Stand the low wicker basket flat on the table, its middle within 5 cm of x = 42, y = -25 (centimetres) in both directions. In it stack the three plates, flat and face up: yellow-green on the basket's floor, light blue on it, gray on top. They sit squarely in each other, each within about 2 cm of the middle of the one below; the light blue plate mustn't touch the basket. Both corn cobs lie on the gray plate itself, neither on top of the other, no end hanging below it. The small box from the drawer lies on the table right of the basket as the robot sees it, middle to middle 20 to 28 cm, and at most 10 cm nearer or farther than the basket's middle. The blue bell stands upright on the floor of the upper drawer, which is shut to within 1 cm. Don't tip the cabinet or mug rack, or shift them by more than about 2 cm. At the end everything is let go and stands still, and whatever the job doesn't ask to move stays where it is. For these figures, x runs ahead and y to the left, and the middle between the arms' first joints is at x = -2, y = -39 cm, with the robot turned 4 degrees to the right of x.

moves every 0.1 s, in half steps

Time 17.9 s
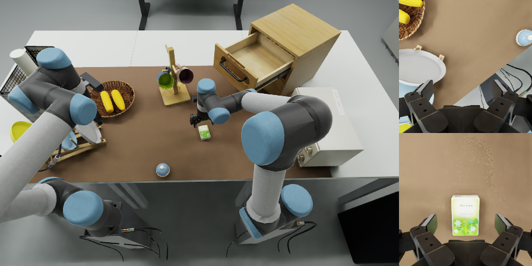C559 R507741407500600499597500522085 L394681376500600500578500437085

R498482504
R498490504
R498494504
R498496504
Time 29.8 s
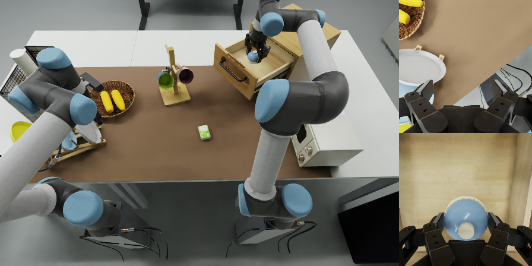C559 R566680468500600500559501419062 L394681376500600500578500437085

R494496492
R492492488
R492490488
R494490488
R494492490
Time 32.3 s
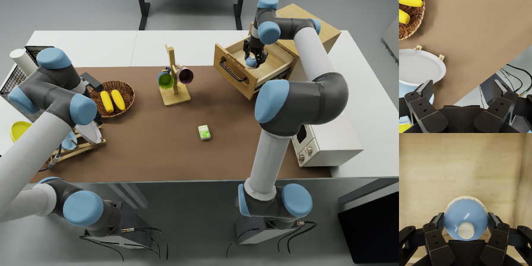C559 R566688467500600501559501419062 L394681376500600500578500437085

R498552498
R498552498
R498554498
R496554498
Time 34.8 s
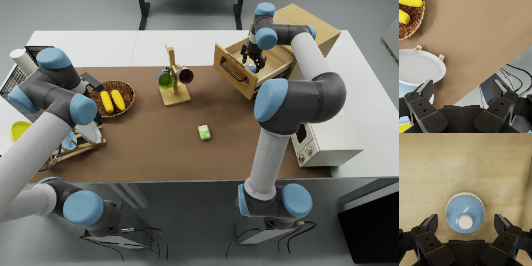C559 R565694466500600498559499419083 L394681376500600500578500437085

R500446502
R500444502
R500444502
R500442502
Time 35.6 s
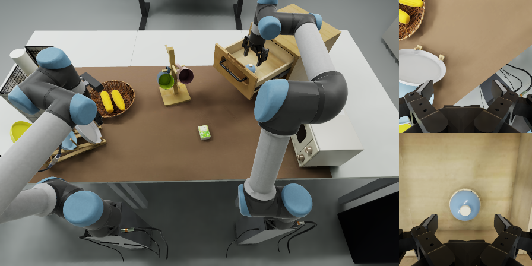C559 R565683467500600498559499419083 L394681376500600500578500437085

R500442500
R500442500
R500442500
R500442500
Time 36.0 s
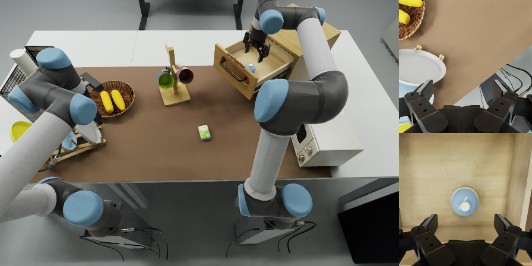C559 R565678466500600498559499419083 L394681376500600500578500437085

R500440500
R500440500
R500440502
R500440502
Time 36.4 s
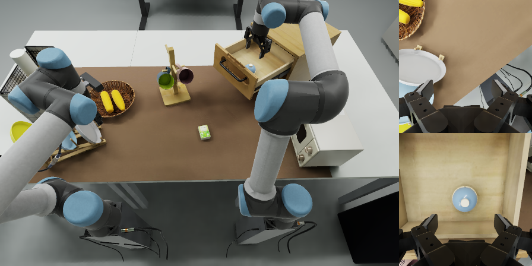C559 R565671466500600499559499419083 L394681376500600500578500437085

R500448502
R500462502
R500474502
R500484502
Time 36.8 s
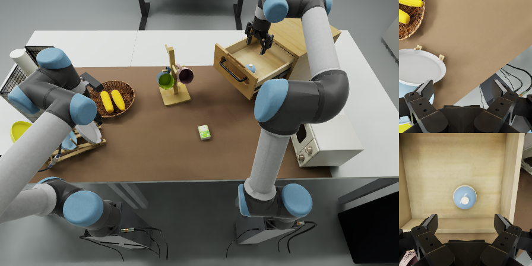C559 R565667466500600499559499419083 L394681376500600500578500437085

R500490502
R500494502
R500496502
hold
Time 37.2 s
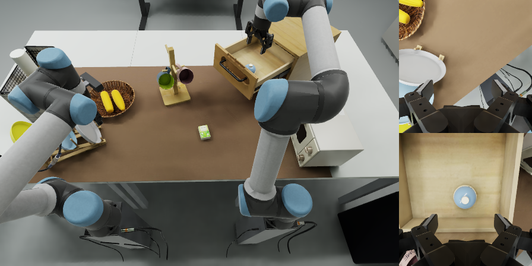C559 R565666467500600499559500419083 L394681376500600500578500437085

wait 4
L500504504
L502512516504504502500
L504526536506506504500
L505544560510512506500
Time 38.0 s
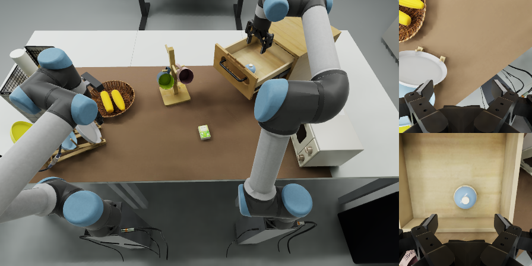C559 R565666467500600500559500419083 L394682378499600501577501436085

L507564582514516508500
L509582600520520510500
L509598614522524512500
L506612622526526516500
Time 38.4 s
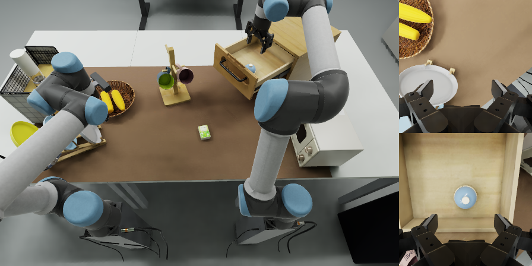C559 R565666467500600500559500419083 L395691389496600509572509431085

L504620626528528518500
L500628624530528520500
L496630618530530522500
L493630608530528522500
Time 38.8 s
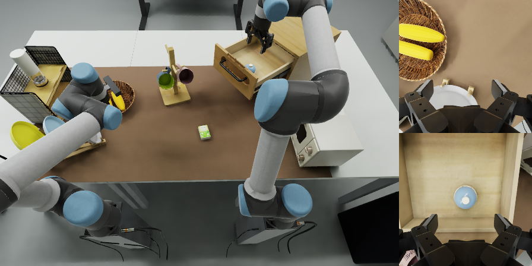C559 R565666467500600500559500419083 L395705404490597522562523425085

L489626594530528524500
L485620580530526524500
L481610566528526524500
L477600554526524524500
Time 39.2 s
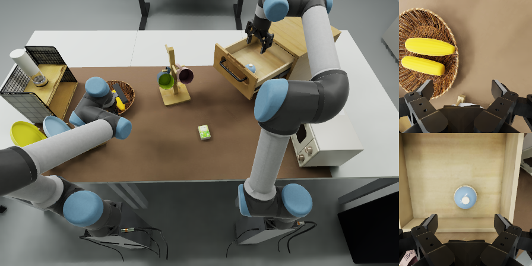C559 R565666467500600500559500419083 L393720415484592535551538423085

L475588540524520522500
L476574530522518520500
L476560520518514518500
L480548512514512516500
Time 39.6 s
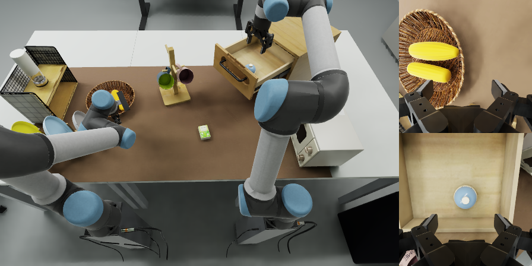C559 R565666467500600500559500419083 L390729419479587545541549423085

L484534508510508512500
L490522504506506508500
L494514500504504504500
L498508500
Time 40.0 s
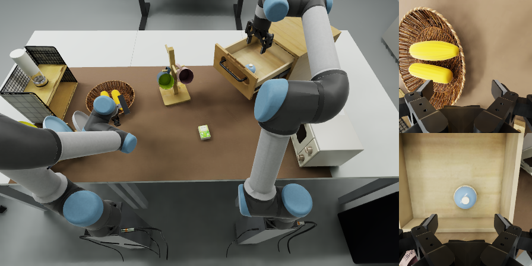C559 R565666467500600500559500419083 L389732420477585548537553424085

L500506498
L500504498
hold
hold
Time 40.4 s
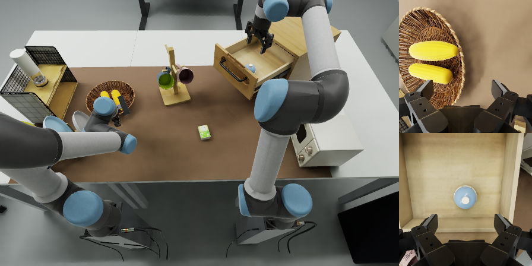C559 R565666467500600500559500419083 L389732420477584549537554424085

hold
hold
hold
L498510506500498500460
L494520512500498500460
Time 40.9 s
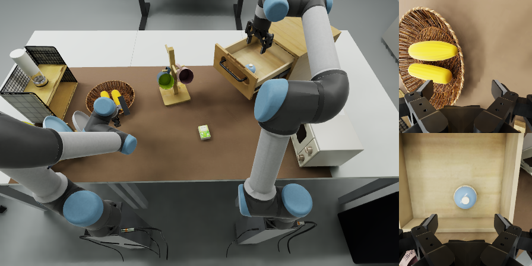C559 R565666467500600500559500419083 L389733420477584549536554424085

L492528518500498500460
L488534524
L488536526500500500460
L488536526500500500474
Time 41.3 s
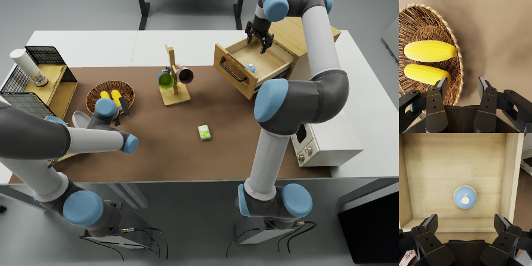C559 R565666467500600499559500419083 L388737422476584548536554424045

L488538528500500500487
L488538528500500500487
L486538528
L486538528
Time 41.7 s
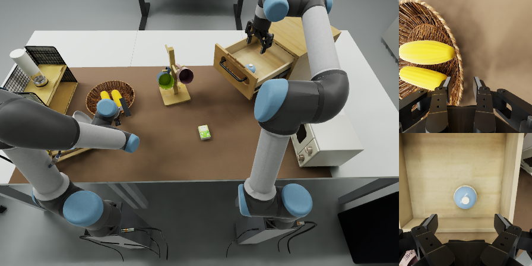C559 R565666467500600499559500419083 L386742424476584548536554424032

L486538526
L488536526
L490530522
L494514514502498498468
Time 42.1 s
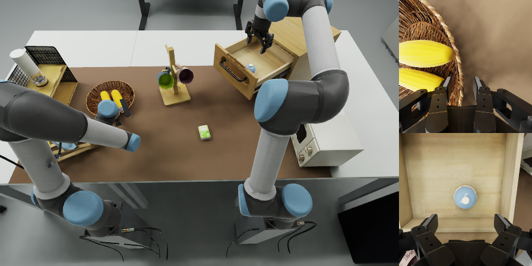C559 R565666467500600499559500419083 L385746427476584548536554424032

L498500506502498498468
L500494502502500498468
L500492502
L500494502500500498481
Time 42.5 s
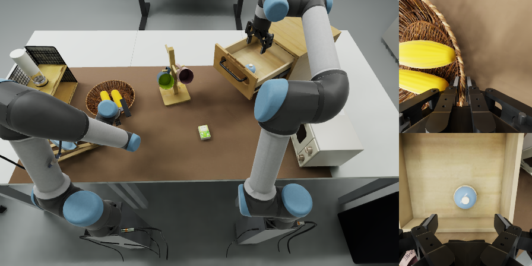C559 R565666467500600499559500419083 L385747427476584548536554424009

L500494502500500498491
L500484500500500498491
L500472502500498500491
L498460502
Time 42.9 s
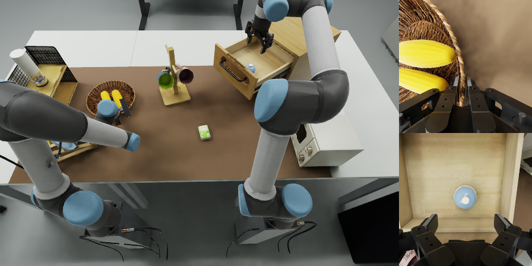C559 R565666467500600499559500419083 L385746427477585548536553424009

L498452504
L500448504
L500448504
L500458504
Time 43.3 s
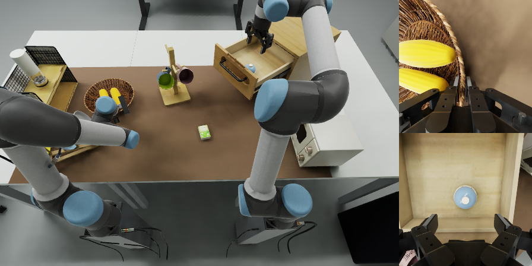C559 R565666467500600499559500419083 L385740427476585547536553423009

L502470504
L502480504
L502486506
L502490506
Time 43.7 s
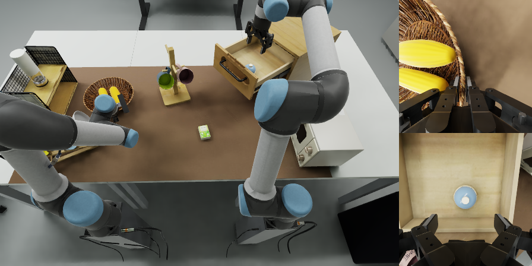C559 R565666467500600499559500419083 L385738427476585547536553423009

L502492506
L502492504
L500494504
hold
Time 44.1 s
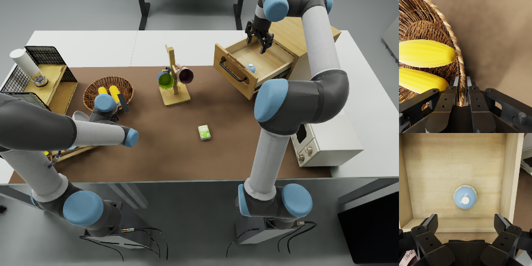C559 R565666467500600499559500419083 L385737427476584548537554424009

hold
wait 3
L510502494
L536498478498500498491
L577496455496500496491
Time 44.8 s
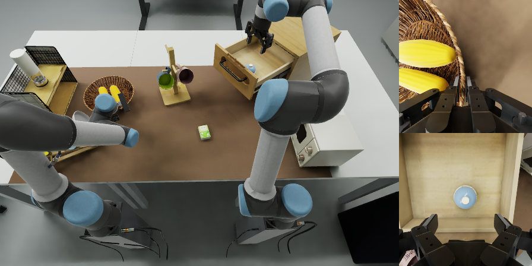C559 R565666467500600499559500419083 L385737428476584548537554424009

L617492424494500496491
L649490392492500496491
L666490362492498498491
L666490338494498500491
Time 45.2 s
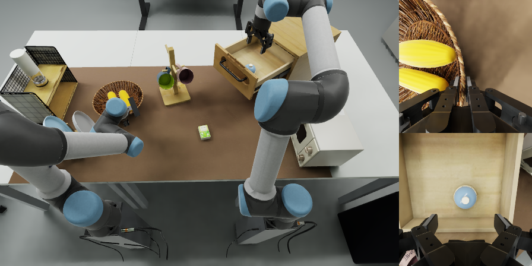C559 R565666467500600499559500419083 L403735416478586546538551423009

L652494324
L628498322500500504491
L602502331504500504491
L576504351506502504491
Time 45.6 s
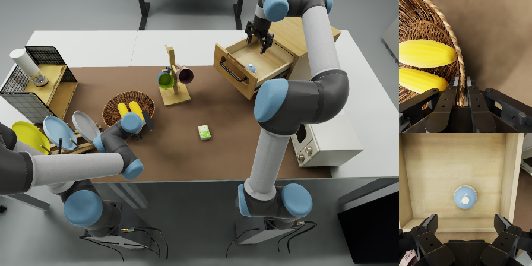C559 R565666467500600499559500419083 L420734396477586545538551423009

L552506377508502504491
L531508410508502504491
L517506442506502502491
L506506466
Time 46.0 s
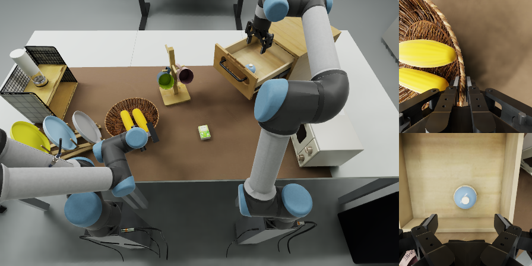C559 R565666467500600499559500419083 L426735384477585548537553424009

L502506482
L498504490
L498504494
L496504496
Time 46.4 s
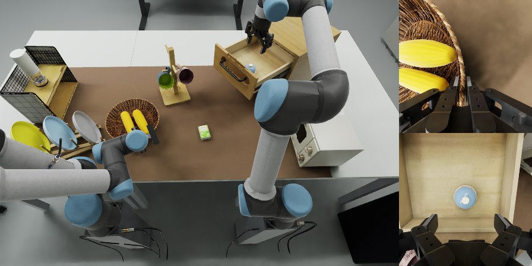C559 R565666467500600499559500419083 L426735382477584549537554424009

L496504498
L496504500
L498502500
hold
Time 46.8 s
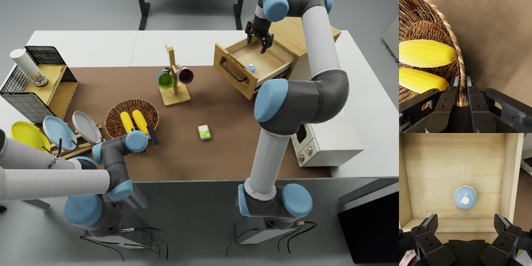C559 R565666467500600499559500419083 L426735382477584549537554424009

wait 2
L546500497
L644506482
L743516455
L723516455
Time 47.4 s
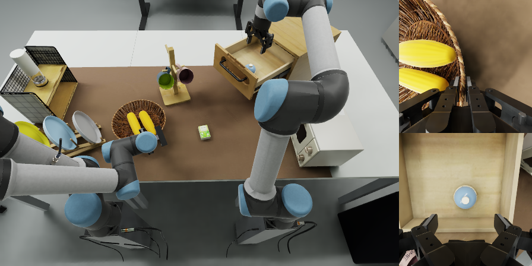C559 R565666467500600499559500419083 L439736380476584549537554424009

L717522445
L649518456
L596512467
L554506481
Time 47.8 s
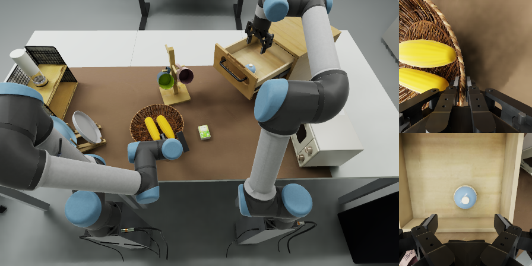C559 R565666467500600499559500419083 L459738375476584549537554424009

L528502488
L516500494
L510500496
L506498498
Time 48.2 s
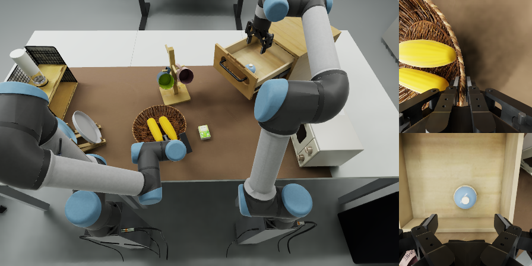C559 R565666467500600499559500419083 L461738374476584549537554424009

hold
hold
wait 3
L498512500
L498524500
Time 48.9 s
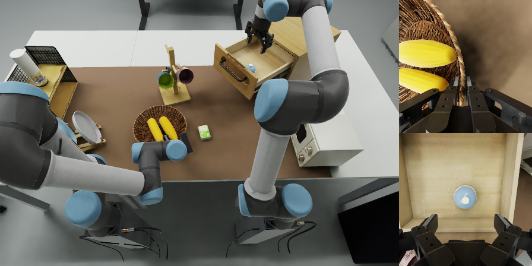C559 R565666467500600499559500419083 L462738374477584549537554424009

L498536500
L498544500
L496550500
L496540500
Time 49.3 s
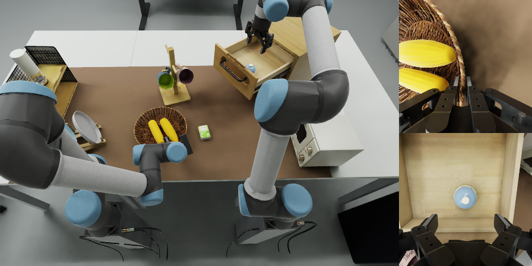C559 R565666467500600499559500419083 L462743374477584549537554424009

L496530500500500502517
L496518500500500502517
L496512500500500502517
L496506500500500502517
